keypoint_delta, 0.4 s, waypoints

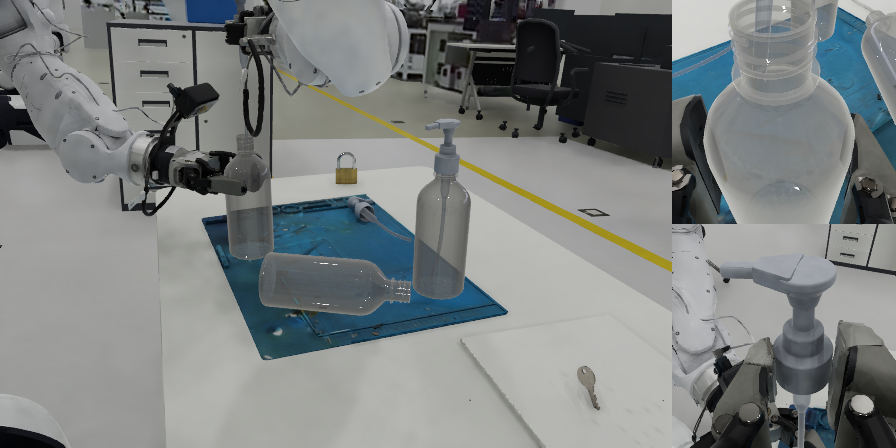R -119 38 784, -54 -1 84, 84 -1 54, 29. L -121 241 791, 96 10 -27, -27 -2 -96, 68. Camera 355, 0 36 93, 100 0 0

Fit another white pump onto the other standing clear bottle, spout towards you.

R496593504525500515477501484 L500500500511501538489499461
